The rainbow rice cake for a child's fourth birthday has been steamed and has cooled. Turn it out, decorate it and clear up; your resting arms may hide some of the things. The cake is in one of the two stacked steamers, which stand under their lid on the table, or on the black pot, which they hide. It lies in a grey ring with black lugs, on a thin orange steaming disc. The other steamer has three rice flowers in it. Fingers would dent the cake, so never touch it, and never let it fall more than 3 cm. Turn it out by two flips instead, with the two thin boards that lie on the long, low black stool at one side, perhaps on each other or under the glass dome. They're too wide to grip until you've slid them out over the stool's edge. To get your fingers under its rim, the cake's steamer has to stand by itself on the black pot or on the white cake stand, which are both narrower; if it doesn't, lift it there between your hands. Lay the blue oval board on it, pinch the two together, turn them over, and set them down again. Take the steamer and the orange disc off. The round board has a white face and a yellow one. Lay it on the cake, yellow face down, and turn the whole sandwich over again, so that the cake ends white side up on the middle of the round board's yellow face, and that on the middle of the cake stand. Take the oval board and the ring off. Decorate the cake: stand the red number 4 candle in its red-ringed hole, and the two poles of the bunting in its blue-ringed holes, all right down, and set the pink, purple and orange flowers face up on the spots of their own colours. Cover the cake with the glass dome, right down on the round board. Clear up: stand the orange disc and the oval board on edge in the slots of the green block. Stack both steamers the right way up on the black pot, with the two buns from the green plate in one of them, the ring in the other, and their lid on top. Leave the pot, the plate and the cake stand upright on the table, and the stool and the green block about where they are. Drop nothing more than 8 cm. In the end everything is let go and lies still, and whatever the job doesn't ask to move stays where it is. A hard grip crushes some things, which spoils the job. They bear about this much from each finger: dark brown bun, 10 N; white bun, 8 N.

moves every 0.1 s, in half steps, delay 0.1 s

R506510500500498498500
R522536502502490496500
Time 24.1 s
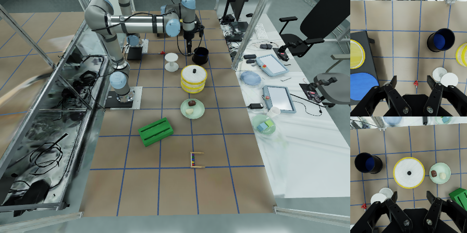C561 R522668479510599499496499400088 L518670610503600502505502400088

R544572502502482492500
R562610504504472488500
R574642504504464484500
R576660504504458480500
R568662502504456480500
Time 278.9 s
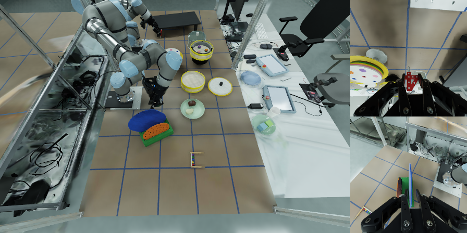C561 R461671364455586478455499589030 L461696594554584507492497600042

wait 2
L506496496
L522492482500506498490
L544484460500512494490
L570478432498522490490
L591476399498530486490
L605480365496536482490
L611488335496542480490
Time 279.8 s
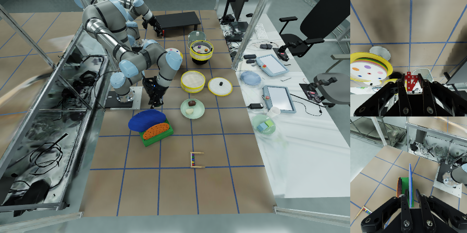C561 R461671364455586478455499589030 L468694587557582502500497600042

L607502311494544478490
L595514295494546478490
L577528292492544478490
L557536302492540480490
L537538328492534484490
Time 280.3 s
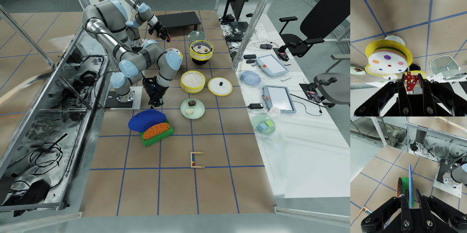C561 R461671364455586478455499589030 L483694560564575486522499598042

L521532368494526488490
L511522412496516492490
L506512448498510496490
L502506472
L502502486
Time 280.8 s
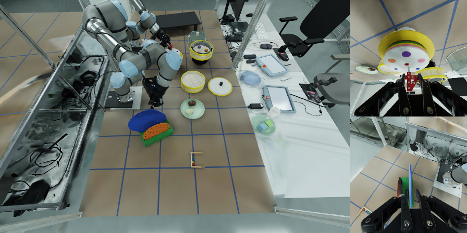C561 R461671364455586478455499589030 L487699541566571476534500594042

L502500492
L502500494
L500500496
hold
hold
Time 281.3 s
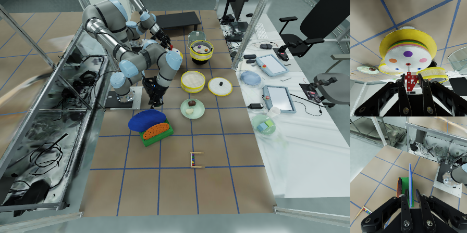C561 R461671364455586478455499589030 L487699540566571476535500594042

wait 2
L500500498
L500504498
L500504498
L502506500
L502508500
L502508500
L500508500
L500510500
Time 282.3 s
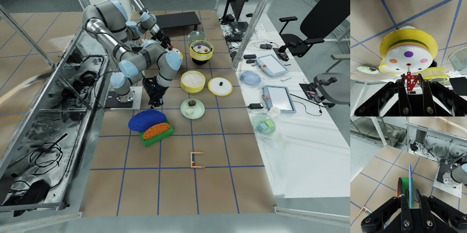C561 R461671364455586478455499589030 L487700540566571475535500594042

L500510500
L500510500
L500510500
L498510500
L498510500
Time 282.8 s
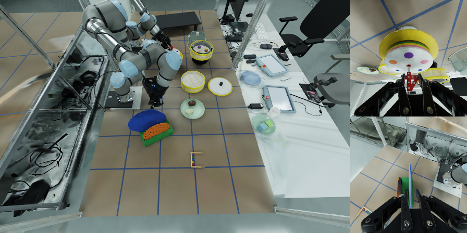C561 R461671364455586478455499589030 L488701540566571475535500594042

L498510502
L498510502
L500510502
L500510502
L500510500
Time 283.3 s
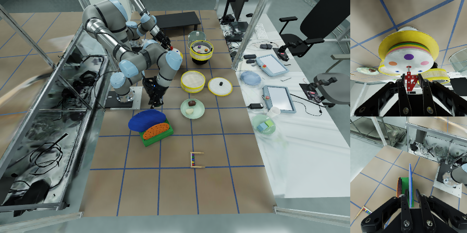C561 R461671364455586478455499589030 L487702540566571475535500594042

L500510500
L500510502
L500508502
L500508502
L500508502
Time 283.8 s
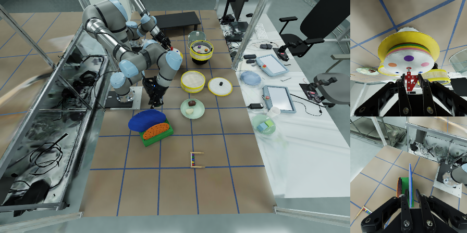C561 R461671364455586478455499589030 L487703540566571475535500594042

L500510502
L500510502
L500510502
L500510502
L500510502
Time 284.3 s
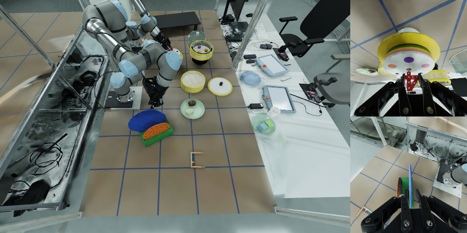C561 R461671364455586478455499589030 L487704540566571475535500594042

L500510502
L500510502
L500510502
L500510502
L500510502
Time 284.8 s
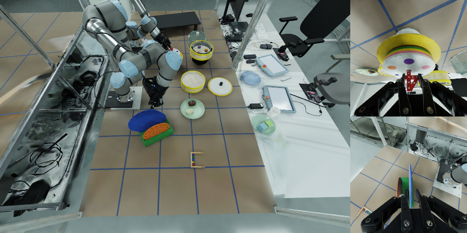C561 R461671364455586478455499589030 L487706540566571475535500594042

L500510502
L500510502
L500508502
L500506502
hold
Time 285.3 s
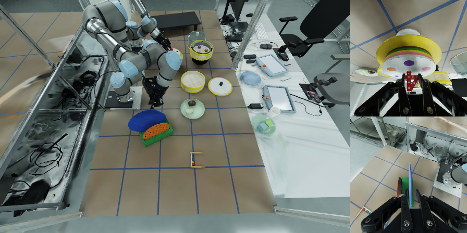C561 R461671364455586478455499589030 L487707539566571475535500594042

hold
hold
L500500500
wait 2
L500498500
L500496500
L498494500
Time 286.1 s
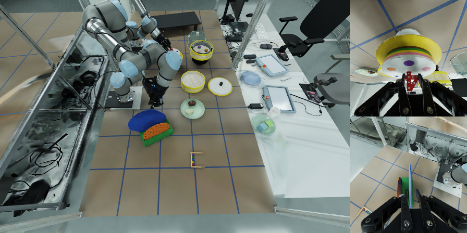C561 R461671364455586478455499589030 L488707540566571475535500594042

L498494500
L500494500
L500494500
L500496500
L500496500
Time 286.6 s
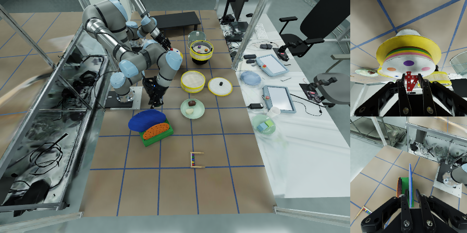C561 R461671364455586478455499589030 L487707540566571476535500594042

L500496500500500498517
L500496500500500498517
L500496500500500498517
L500498498500500500517
L500498498500500500513
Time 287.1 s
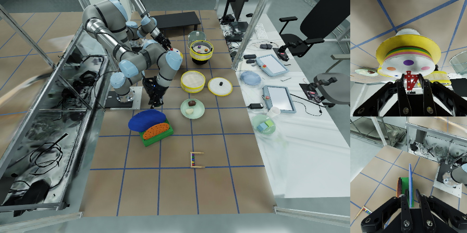C561 R461671364455586478455499589030 L487706540566571476535500594052

hold
hold
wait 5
L474466510
L450434518
L450412518500500500488
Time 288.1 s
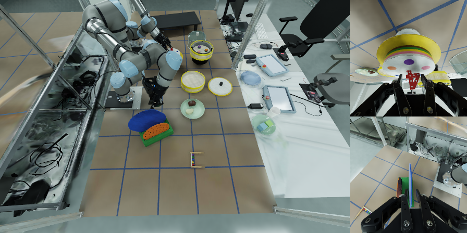C561 R461671364455586478455499589030 L487705540566571476535500594059

L458402516500500500488
L474424510500500500488
L486446506
L494470504
L498486502
